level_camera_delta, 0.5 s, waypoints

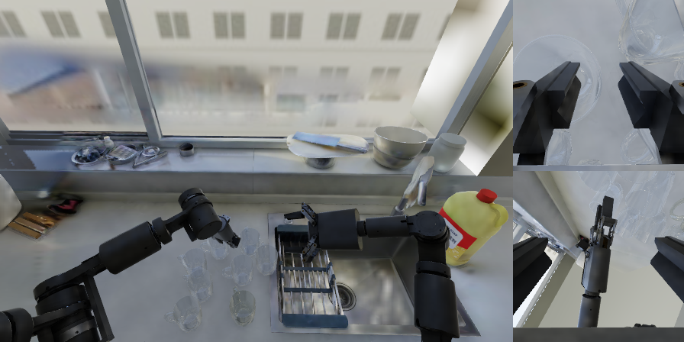R 84 573 428, -81 50 31, -5 47 -88, 78. L -98 714 498, 14 94 32, 92 0 -39, 33. Base. Camera 805, 0 63 78, 100 0 0

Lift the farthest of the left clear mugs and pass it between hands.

R500500500500500500500 L502514502501501500467 B500500500
